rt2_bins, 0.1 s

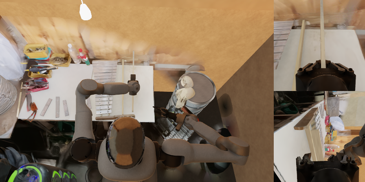R 369 -182 181, 43 87 -25, 9 23 97, 74. L 666 -5 116, 66 2 -75, 2 -100 -1, 13. Camera -115 -30 1385, 47 -1 -88, 2 -100 2

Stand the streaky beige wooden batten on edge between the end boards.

0 128 128 128 128 128 128 67 128 128 124 128 127 128 255
